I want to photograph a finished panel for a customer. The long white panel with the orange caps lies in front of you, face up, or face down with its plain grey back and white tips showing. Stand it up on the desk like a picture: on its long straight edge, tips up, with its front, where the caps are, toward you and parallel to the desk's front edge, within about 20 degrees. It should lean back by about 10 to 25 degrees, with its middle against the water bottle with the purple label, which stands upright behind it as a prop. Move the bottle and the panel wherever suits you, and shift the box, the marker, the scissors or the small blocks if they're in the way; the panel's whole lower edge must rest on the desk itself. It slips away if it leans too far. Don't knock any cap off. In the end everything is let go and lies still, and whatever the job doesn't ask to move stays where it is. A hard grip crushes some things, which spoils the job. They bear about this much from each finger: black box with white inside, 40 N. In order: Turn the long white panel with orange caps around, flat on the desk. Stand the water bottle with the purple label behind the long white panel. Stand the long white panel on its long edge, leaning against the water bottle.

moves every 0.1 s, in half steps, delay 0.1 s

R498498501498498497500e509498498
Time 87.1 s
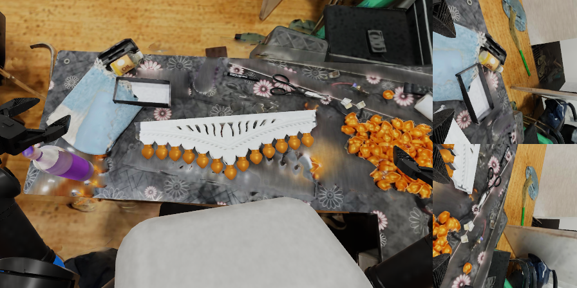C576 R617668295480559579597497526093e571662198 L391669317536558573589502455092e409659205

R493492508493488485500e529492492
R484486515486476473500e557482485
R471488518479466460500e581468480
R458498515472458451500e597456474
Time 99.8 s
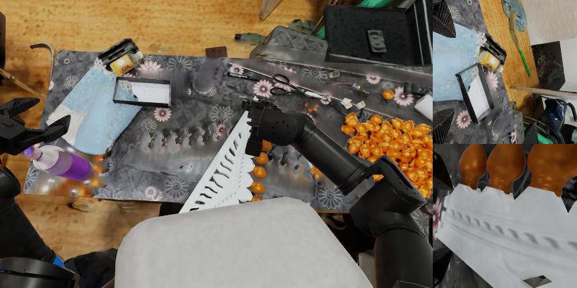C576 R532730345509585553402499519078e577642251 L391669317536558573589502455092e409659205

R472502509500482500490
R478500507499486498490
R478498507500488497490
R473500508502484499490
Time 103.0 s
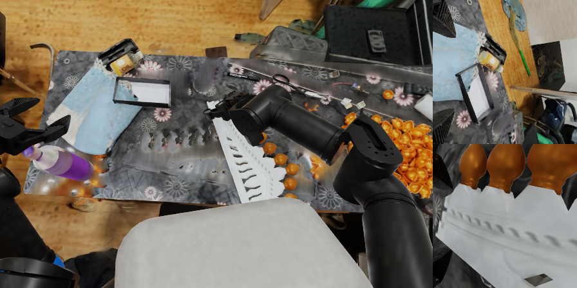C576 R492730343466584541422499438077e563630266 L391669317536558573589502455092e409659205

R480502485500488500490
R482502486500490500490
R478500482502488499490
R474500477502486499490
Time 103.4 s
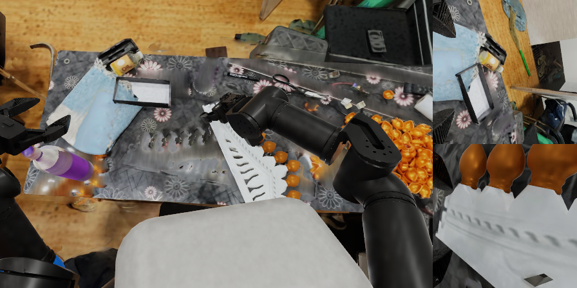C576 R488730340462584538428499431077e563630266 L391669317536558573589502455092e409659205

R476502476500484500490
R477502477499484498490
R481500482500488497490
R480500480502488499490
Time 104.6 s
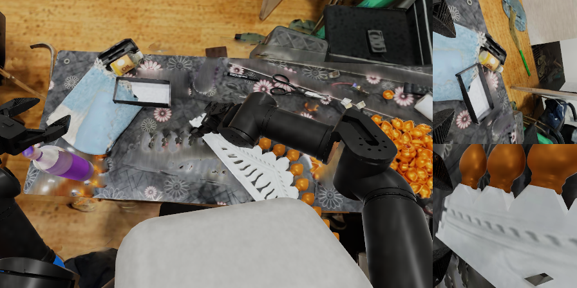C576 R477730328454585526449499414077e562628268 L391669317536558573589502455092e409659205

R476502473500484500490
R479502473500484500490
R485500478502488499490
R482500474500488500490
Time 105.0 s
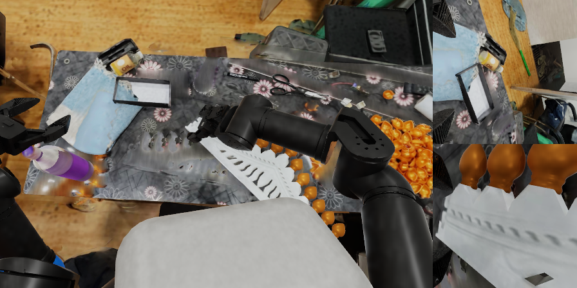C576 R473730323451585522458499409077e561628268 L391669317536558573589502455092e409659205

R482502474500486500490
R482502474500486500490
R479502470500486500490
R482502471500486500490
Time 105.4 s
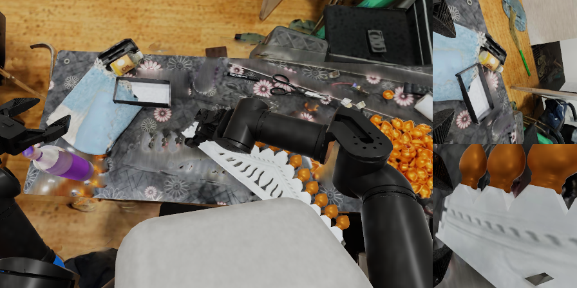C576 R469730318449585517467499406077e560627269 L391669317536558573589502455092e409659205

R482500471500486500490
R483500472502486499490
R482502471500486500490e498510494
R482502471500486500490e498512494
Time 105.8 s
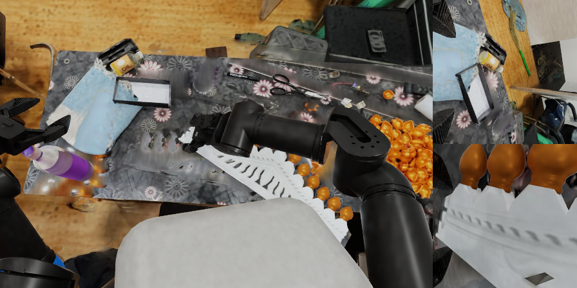C576 R467730313448585513475499403077e560627269 L391669317536558573589502455092e409659205

R481502469501488502490
R481502469500486500490
R482502468500486500490
R486502473500486500490
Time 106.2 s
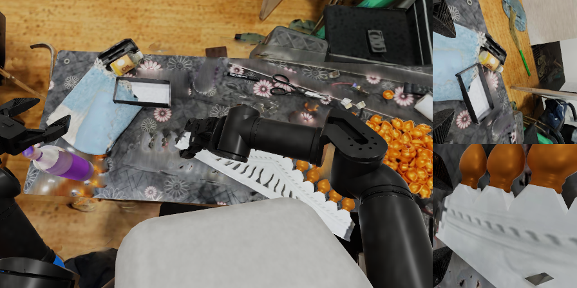C576 R463730307447585508485499401077e559628268 L391669317536558573589502455092e409659205

R485502471500486500490
R485502471500486500490
R484502467500486500490
R485502468500486500490
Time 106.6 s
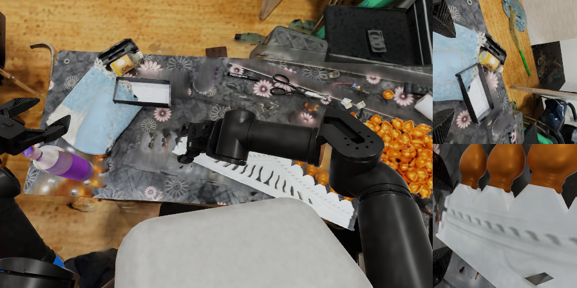C576 R461730302446584503494499400077e558627269 L391669317536558573589502455092e409659205

R484502467500486500490e495512494
R488502479500492500490e498514491
R486502476498492501490
R486502473500490500490
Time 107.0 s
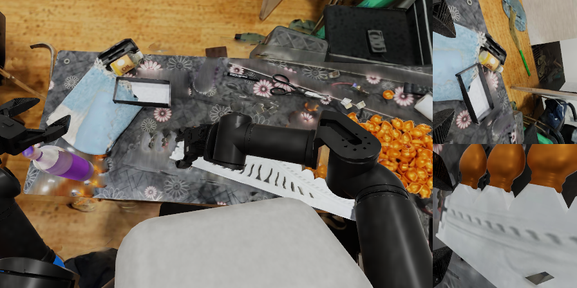C576 R458730298446584499501499400077e557628268 L391669317536558573589502455092e409659205

R485502468500488500490
R486502470500488500490
R490502475500488500490
R490502475500490500490
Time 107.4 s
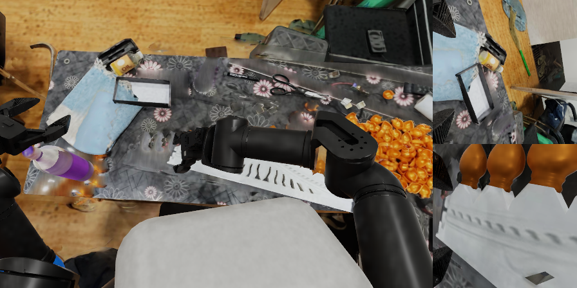C576 R456730293447584495508499400076e556629268 L391669317536558573589502455092e409659205

R490502477500492500490e498514491
R490502480500492500490e497516490
R491502482
R492502483500494500490
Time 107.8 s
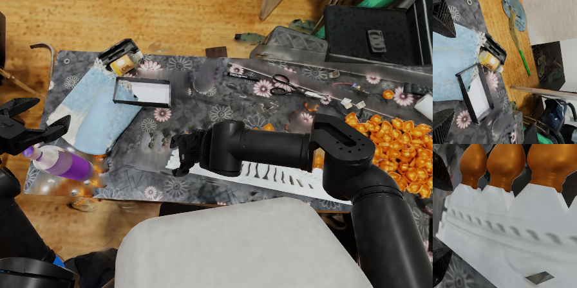C576 R455730290447584493513499401076e556630267 L391669317536558573589502455092e409659205

R492502483500494500490
R492502483500494500490
R493502485
R493502485500494500490
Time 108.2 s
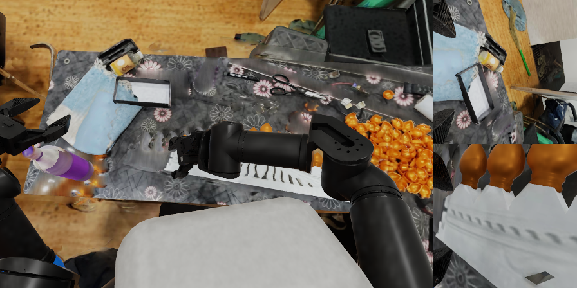C576 R454730288447584491516499401076e555630267 L391669317536558573589502455092e409659205

R493502485500494500490e500514490
R494502487e500516490
R493502485498496501490
R493502485
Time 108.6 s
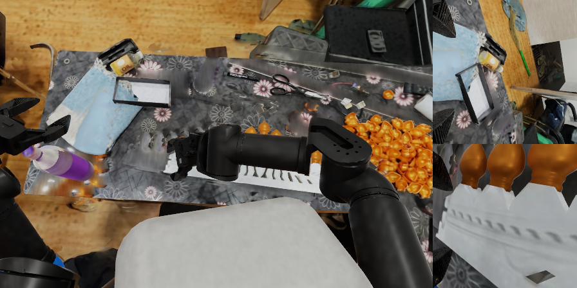C576 R453730286448584489519500402076e555631266 L391669317536558573589502455092e409659205

R494502487500496500490
R493502485500494500490
R495502484
R494502487500496500490e500514490
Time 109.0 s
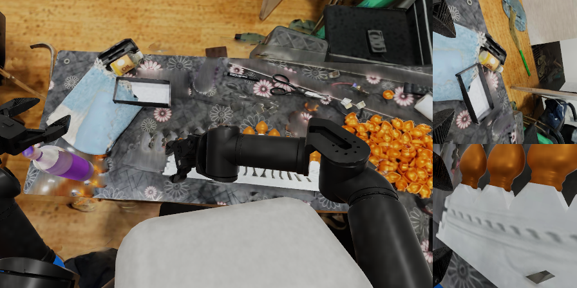C576 R452730285448584488522499402076e554632266 L391669317536558573589502455092e409659205

R497502490e500514490
R495502491
R498502494
R498502494
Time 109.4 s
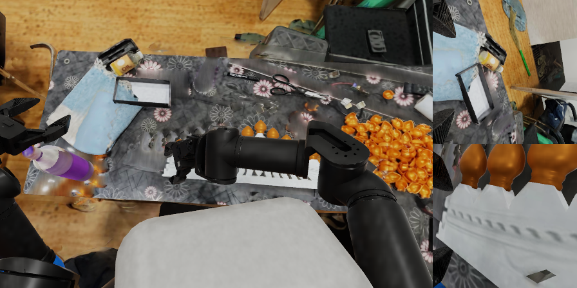C576 R452730283448584487523500403076e554633265 L391669317536558573589502455092e409659205

R499502496
R499502496
R499502496
R499502496
R499502496
R499502496
R499502496
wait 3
R500502497500498500518
R502502499500498500518
R502502499499500498516
R498496504500500500509
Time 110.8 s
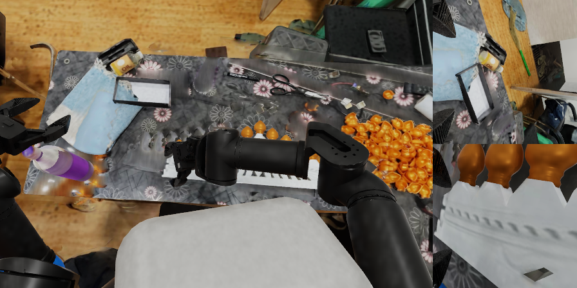C576 R452731283448585487523499403091e554633265 L391669317536558573589502455092e409659205

R498496504
R498496504
R499496506
R499496506
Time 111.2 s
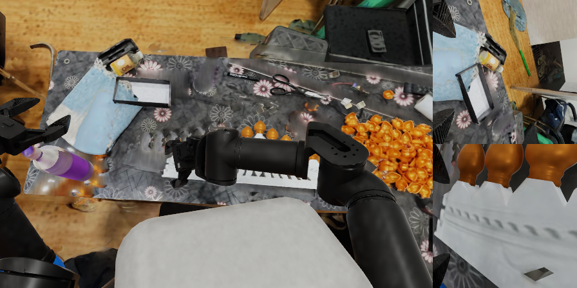C576 R452731283448584487524499403093e554633265 L391669317536558573589502455092e409659205

R499496506
R499496506
R500498503
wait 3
R496496498498504501500e502502499
R488488497493514508500e511510491
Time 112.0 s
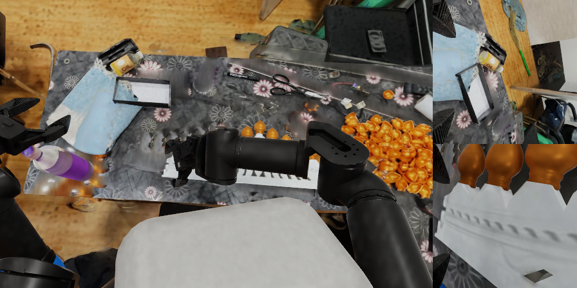C576 R452730283448584487523499403093e556634265 L391669317536558573589502455092e409659205

R481476495487526516500e525522483
R483466498482540519500e539530472
R488456504478550520500e549536462
R503452513473556521500e556540451
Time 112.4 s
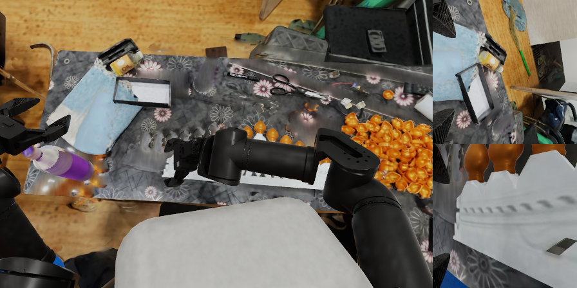C576 R449723284436576494497490401093e562638260 L391669317536558573589502455092e409659205

R526450523472562519500e565542441
R556456529471564515500e574538432
R581460525473562511500e576534425
R605466524475560504500e578526421
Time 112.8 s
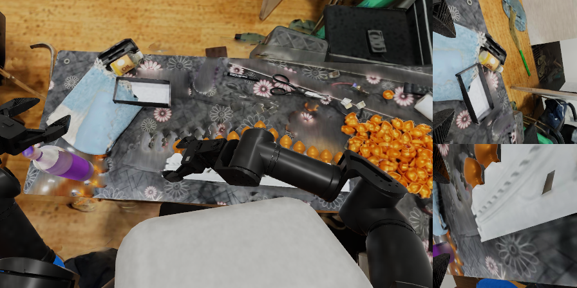C576 R459714290429570511457470415093e575645248 L391669317536558573589502455092e409659205

R622472513476554499500e574518419
R632474506479546496500e569508420
R636478495483538491500e566500422
R628480485487532487500e560494430
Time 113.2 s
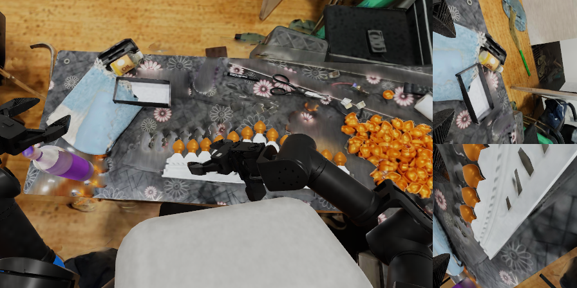C576 R486709292438575523430461440093e589647233 L391669317536558573589502455092e409659205

R612480481491524489500e550490438
R594482477494516489500e542488449
R572486481495512491500e530490464
R540492486498506494500e517494479
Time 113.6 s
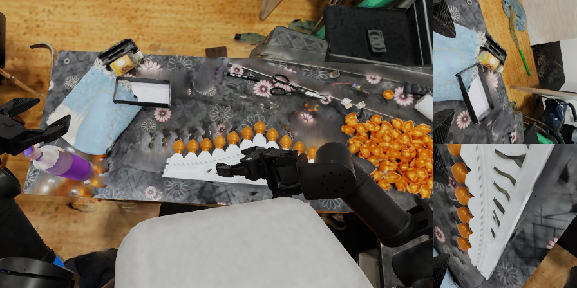C576 R505706289448581528420465452093e598645223 L391669317536558573589502455092e409659205

R517498492e505498491
R501500494
hold
R499500496
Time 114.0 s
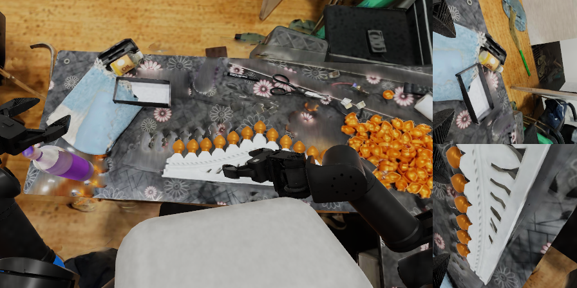C576 R507705288449582528419466453093e599645221 L391669317536558573589502455092e409659205

R499500496
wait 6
R505500509498506501500e499502498
R522494534495522504500e500502490
R551490564493544508500e503504478
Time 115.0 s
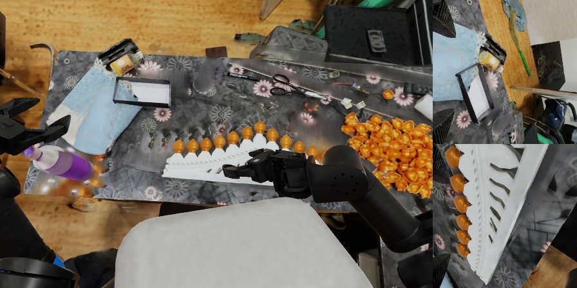C576 R508705289450582529417465456093e599645220 L391669317536558573589502455092e409659205

R592492588489566509500e506504465
R639502592482582509500e508504455
R686514580473596508500e509502450
R725530550463606508500e511500443
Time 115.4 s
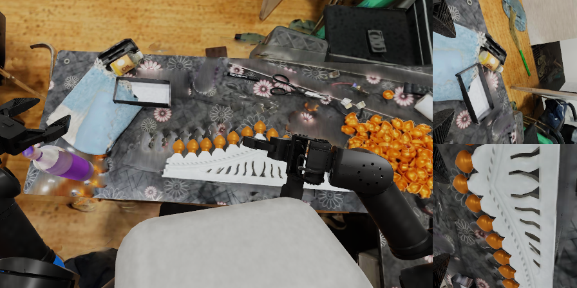C576 R529703306463582543410457504093e600646213 L391669317536558573589502455092e409659205

R747542504456608509500e510496439
R753548453449608510500e510492439
R733548408446602515500e510490439
R700540378445594518500e508488443
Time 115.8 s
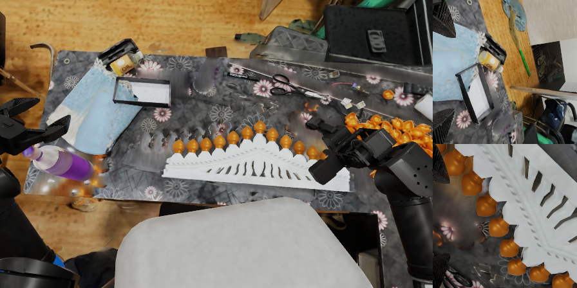C576 R583712301488595528454469583093e602644201 L391669317536558573589502455092e409659205

R658526368449582520500e509486450
R614512380458566521500e508486458
R577504404468548518500e506488469
R543500441481530512500e504494482
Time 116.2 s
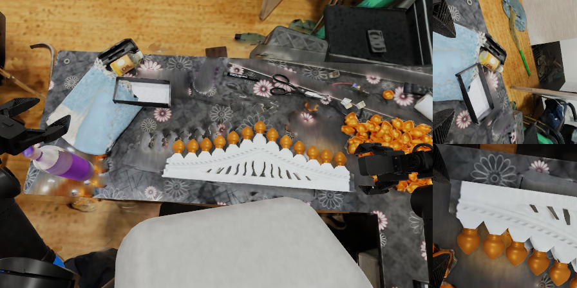C576 R608716277481598504502496600093e604642192 L391669317536558573589502455092e409659205

R517500476492512503500e501498492
R505502496
hold
hold
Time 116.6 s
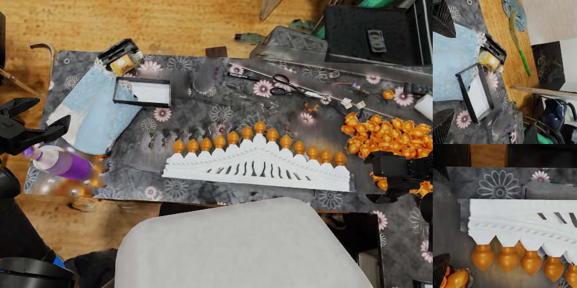C576 R610716274480598502507500600093e604641191 L391669317536558573589502455092e409659204

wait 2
L497498492502500499500e502500493
L486490470504500492500e508500478
L473480437509500485500e517498456
L455470408513496484500e525496437
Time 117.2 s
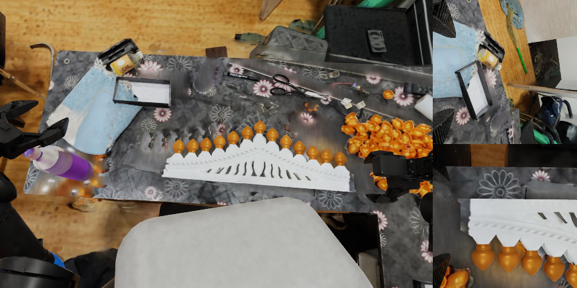C576 R610716274480598502507500600093e604642191 L391667314539555574588499453092e410659201

L444460386516494488500e530492425
L441450376518492491500e532486424
L445450378518492496500e531484430
L456458395511492501500e527484441
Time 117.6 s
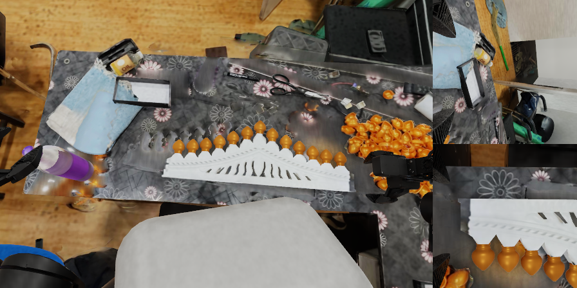C576 R610716274480598502507500600093e604642191 L382658292543541580589497454092e416657189

L471472431507494502500e517488464
L486488470e508494484
L495498491
hold
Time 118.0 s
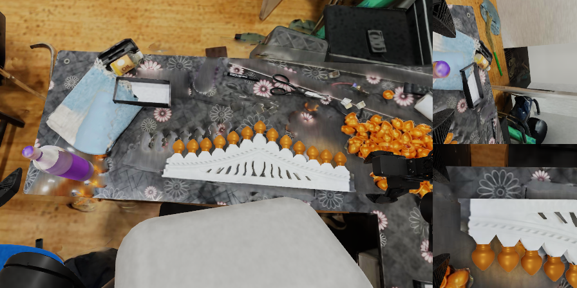C576 R610716274480598502507500600093e604642191 L377653281540538583590500457092e419655182

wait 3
L500522510e506502501
L502572532e517508505
L514614547e527512509
L525602541e525510509
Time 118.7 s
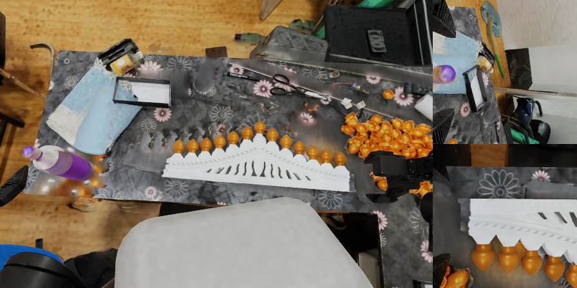C576 R610716275480598502507500600093e604642191 L377665286539538584590501457092e420656182

L520552522e514506504
L506514508
hold
hold
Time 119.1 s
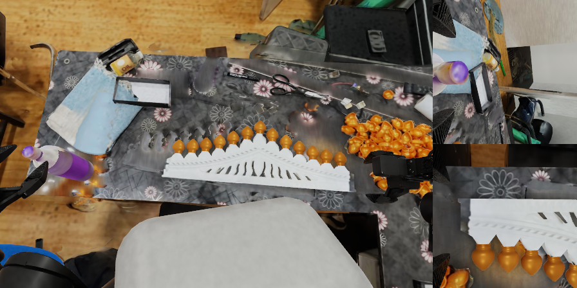C576 R610716275480598502507500600093e604642191 L380672288540538583590499457092e423657183

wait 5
L500500500500500500460
L500500500500500500460
L500500500500500500460
L500500500500500500460
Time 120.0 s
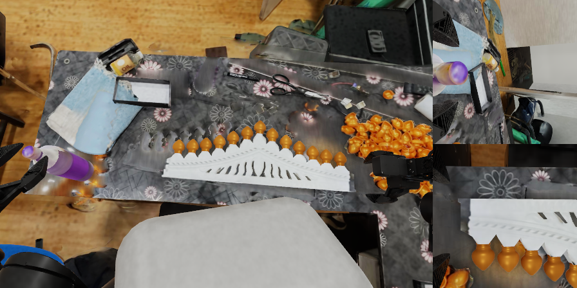C576 R610716275480598502507500600093e604642191 L380672289540538583590499457056e423657183

L500500500500500500460
L500500500500500500460
L500500500498500501464
L499502498498500501468
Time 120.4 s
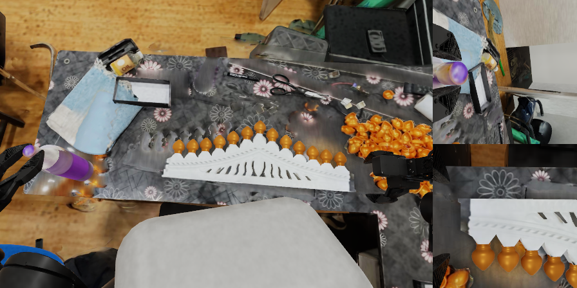C576 R610716275480598502507500600093e604642191 L380671289540537583590500457033e423657183

L499502498500500500468
L499500498500500500468
hold
hold
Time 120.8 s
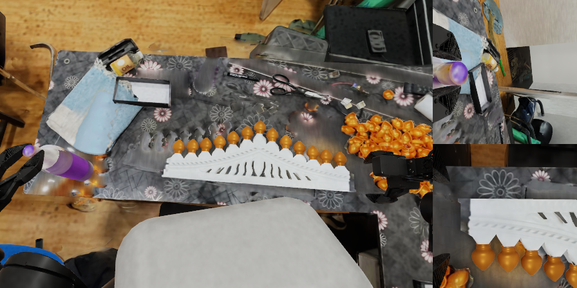C576 R610716275480598502507500600093e604642191 L380671289540538583590500457033e422657184

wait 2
L497478500e495500504
L496430501e481502512
L501384504e470502521
L506386508507502505490e472502519
L507436505507502505490e486500511
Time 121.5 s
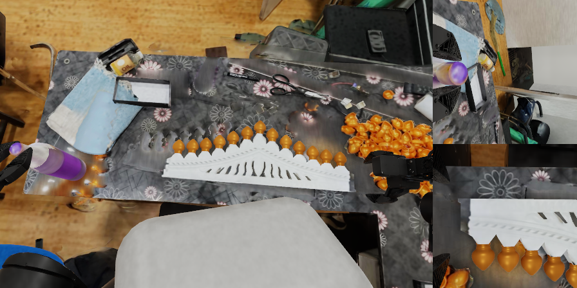C576 R610716275480598502507500600093e604642191 L379657288540539583591498458032e419657185

L505476503
L505488503
L507488502
L507488502
L508490504
L508490504
L507490505
L507490505
L505490503
L505488503
L505490503
L505490503
L505490503
L509490508e498502504
L520494522503504498490e499504511
L535500544505508493490e499508521
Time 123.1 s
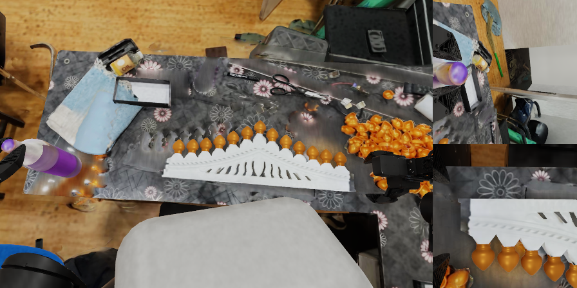C576 R610716275480598502507500600093e604642191 L379655289539538583591499458032e418657187

L552502563507510489490e499512531
L569504581507512487490e502514542
L589504593507516487490e504516550
L607504604507518487490e505516558
